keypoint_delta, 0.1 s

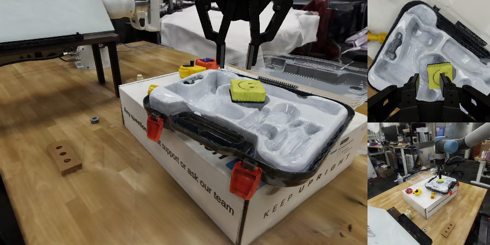R 82 104 382, -1 100 -1, 99 1 -15, 34. Camera 331, 0 51 86, 100 1 0

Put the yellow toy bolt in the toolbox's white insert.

R500498500500499501500499502
